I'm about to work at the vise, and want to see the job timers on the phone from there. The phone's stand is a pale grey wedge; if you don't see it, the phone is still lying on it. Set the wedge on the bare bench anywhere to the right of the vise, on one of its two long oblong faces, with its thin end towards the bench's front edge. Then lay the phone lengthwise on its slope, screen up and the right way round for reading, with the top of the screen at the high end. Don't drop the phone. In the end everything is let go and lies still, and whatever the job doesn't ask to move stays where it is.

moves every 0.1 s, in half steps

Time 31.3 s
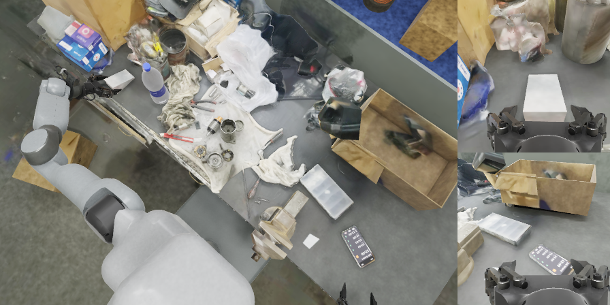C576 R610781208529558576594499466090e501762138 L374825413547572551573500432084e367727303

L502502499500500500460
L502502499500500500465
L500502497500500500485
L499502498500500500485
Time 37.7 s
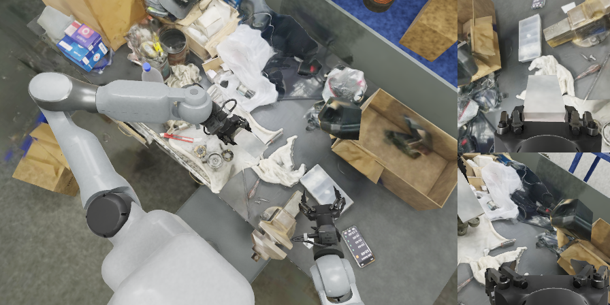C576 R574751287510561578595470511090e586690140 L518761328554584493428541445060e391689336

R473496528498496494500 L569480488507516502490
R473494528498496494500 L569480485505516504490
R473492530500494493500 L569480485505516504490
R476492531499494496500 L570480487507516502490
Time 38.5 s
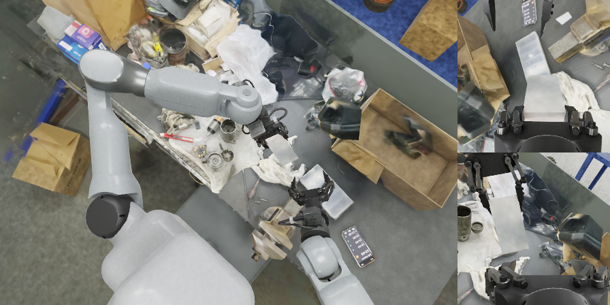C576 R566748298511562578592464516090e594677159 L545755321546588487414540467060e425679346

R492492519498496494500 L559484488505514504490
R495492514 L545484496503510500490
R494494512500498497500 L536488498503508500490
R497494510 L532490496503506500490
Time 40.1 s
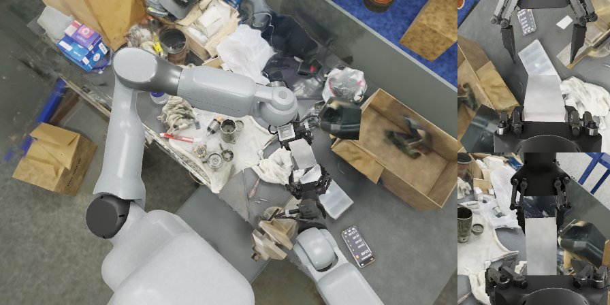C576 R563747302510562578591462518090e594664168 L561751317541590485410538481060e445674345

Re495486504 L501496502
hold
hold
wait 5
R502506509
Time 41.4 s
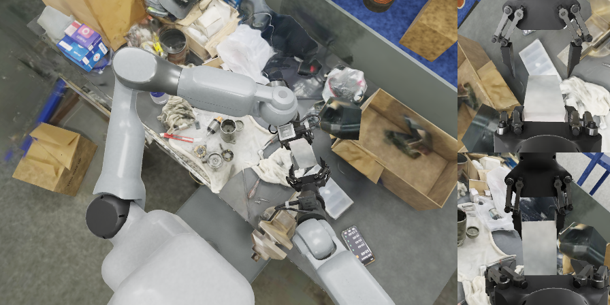C576 R564750308511561578591461518090e595661178 L561750318541590486410539481060e445674345

R496526521
R498522521
R499520518
R499518516
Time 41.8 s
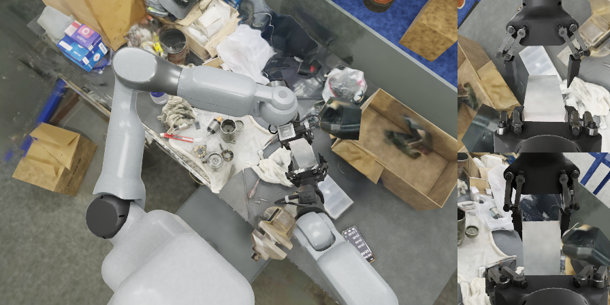C576 R565753313510561578590461519090e595661184 L561750318541590486410539481060e445674345

R498516514
R496512508
R496510505
R498510507
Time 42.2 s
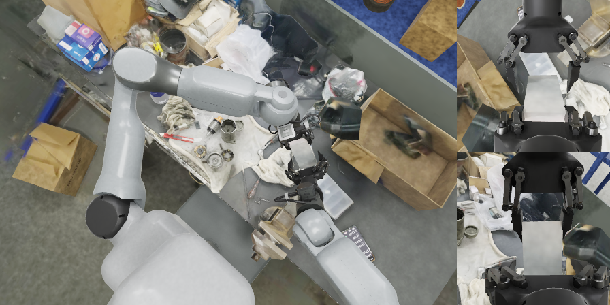C576 R565754314510562578590461519090e596662187 L561750318541590486410539481060e445674345

R499510508
R499512508
R499510506
R497508502501500502460
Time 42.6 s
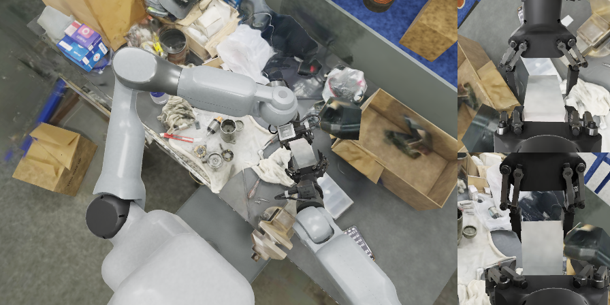C576 R565755316510561578590461519085e596662188 L561750318541590486410539481060e445674345

R496504501501500502460
R497506500498500501464
R499504498498500501483
R502504499500500500485
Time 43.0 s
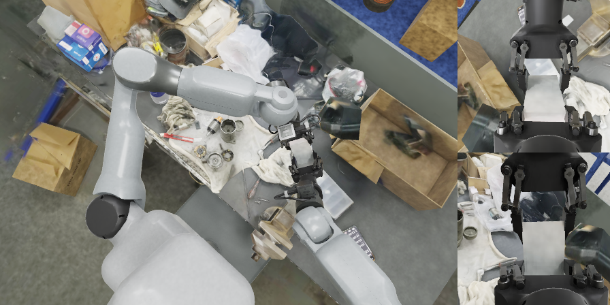C576 R565756316510561578590462519060e596662189 L561750318542590486410539481060e445674345

R502504499500500500485
R500504500500500500485
hold
R502504499
R500504497
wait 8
L501500502500500500530
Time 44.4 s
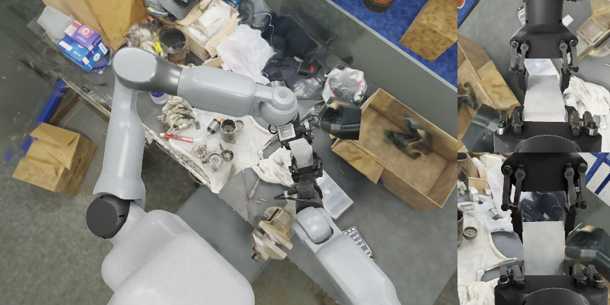C576 R565756316510561579590461519060e596663189 L561751318541590486410539481062e445674345

L501500502500500500530
L501500502500500500524
R500496503 L500500500500500500507
R500496503
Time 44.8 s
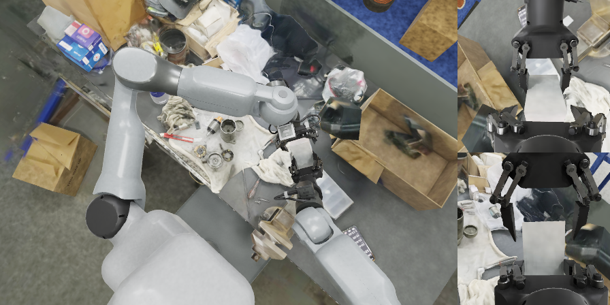C576 R565757316510562578590462519060e596663189 L561750317542590485410539481089e444674345

R500496503
hold
L497492502
L494484505
L486464508
L477454510
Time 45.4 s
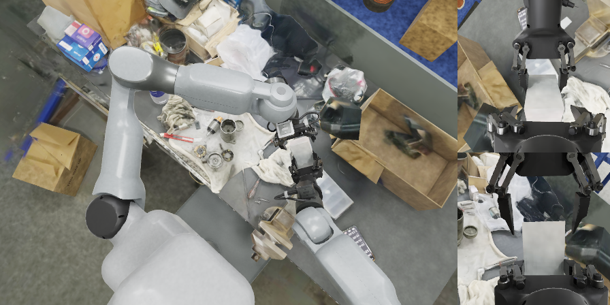C576 R565756316510561578590462519060e596663189 L559746318541590485410538481089e442672345

L478446511
L477448510
L483460508
L489472506
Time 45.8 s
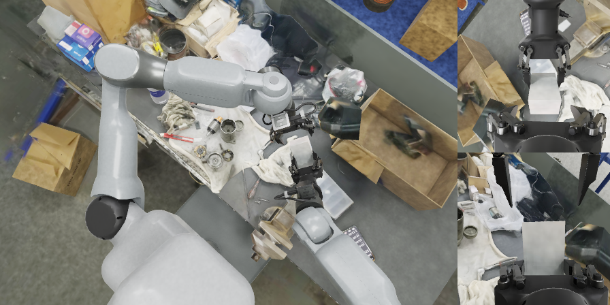C576 R565756316510561578590462519060e596663189 L555737320541590485410539481089e438669344

L494488502
L498496501
hold
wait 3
R519516488497506502490e500502493
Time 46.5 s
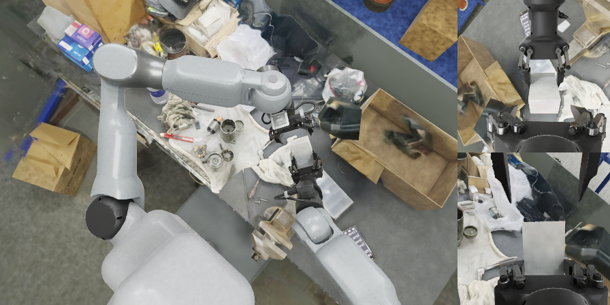C576 R565757316510562578591462518060e596663187 L555736320542590485410539481089e437668344

R567558449488524511490e504512469
R625614391478548524490e505528436
R659660325472566533490e503542408
R652692270466578538490e498552391
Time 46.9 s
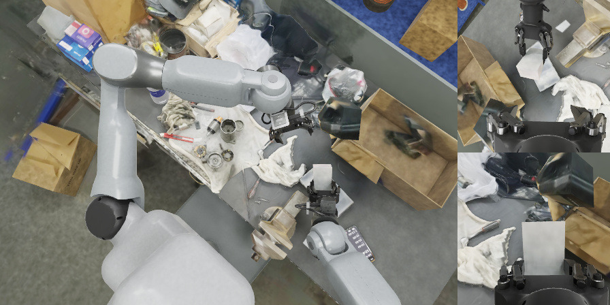C576 R588781291522576562597480490060e597668177 L555736320542590485410539481089e437668344

R588624344478550524490e497536430
R556624328479550526490e491538429
R536656272472566536490e485546414
R522622320476548525490e487536437
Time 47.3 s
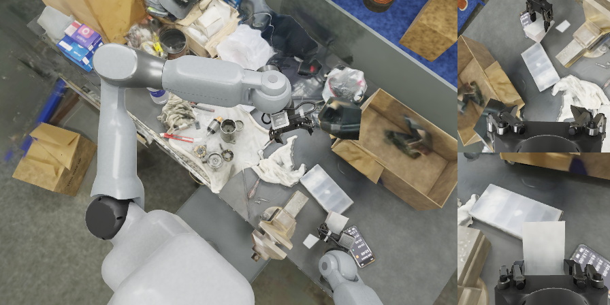C576 R600808253525589538589494454060e595676161 L555736320542590485410539481089e437668344

R493598345482540523490e485534444
R475598341484542525490e482534443
R474584359483534520490e484530452
R484534439493514508490e492514479
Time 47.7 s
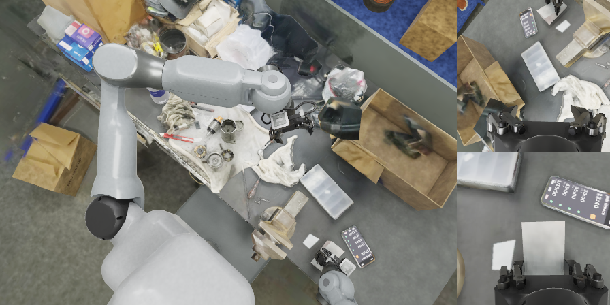C576 R597823228520595524576500435060e592681153 L555736320542590485410539481089e437668344

R495508484
R496502495
R496502498
R496502498
